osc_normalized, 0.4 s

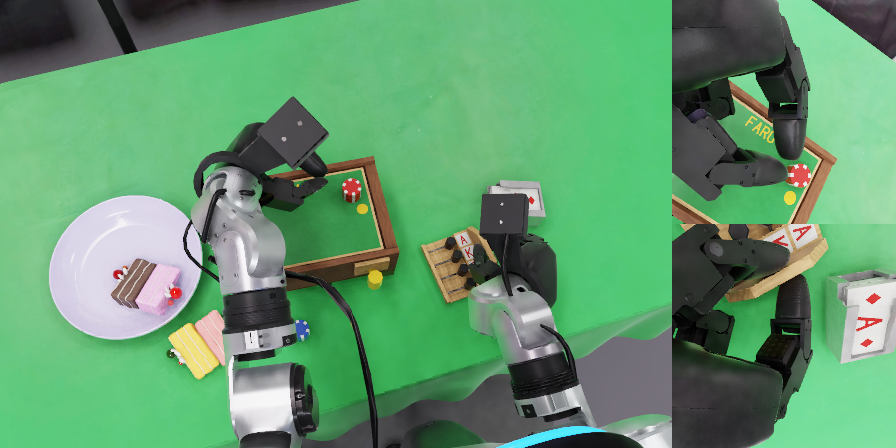R 272 -226 31, 60 17 -78, 13 -99 -11, 7, tips 16 75 128, 16 90 124, -32 41 64. L 379 -29 167, -28 -70 -66, -96 24 15, 6, tips 7 -79 119, 7 -92 127, -39 -44 57. Camera 72 59 771, 38 -13 -92, -34 -94 0

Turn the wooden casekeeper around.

[0.006, 0.015, -0.001, -0.053, 0.129, 0.390, 0.99, 0.000, 0.000, 0.000, 0.000, 0.000, 0.000, 0.000, 0.000, 0.000, 0.000, 0.000, 0.000, 0.000, 0.000, 0.000, 0.94, 0.000, 0.000, 0.000, 0.000, 0.000, 0.000, 0.000, 0.000, 0.000]
